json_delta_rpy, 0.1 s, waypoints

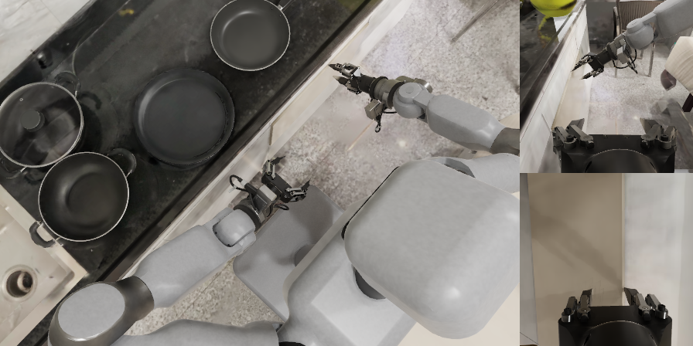R 375 -480 248, 82 0 -57, 57 1 82, 50. L 240 -126 415, 0 -80 -60, -100 0 0, 88. Camera 171 96 1491, 12 -13 -98, -74 -67 0

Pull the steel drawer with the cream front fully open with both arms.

{"right": {"position": {"x": -1.1, "y": 0.0, "z": -4.6}, "rotation": {"roll": 0.2, "pitch": 0.2, "yaw": -0.1}}, "left": {"position": {"x": 0.2, "y": 0.0, "z": 0.0}}}
